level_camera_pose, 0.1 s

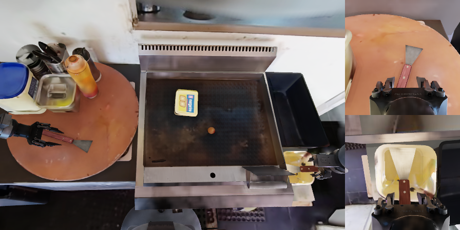R 636 893 142, 15 99 5, 4 -6 100, 52. L -441 908 261, 67 74 1, 3 -1 -100, 52. Camera 965, 5 92 39, 100 -5 0
R659723285515599505504494600052 L390727315567574501503499400052

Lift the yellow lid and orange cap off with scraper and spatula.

R659726285516599501505498600051 L390729316567575502503500400051
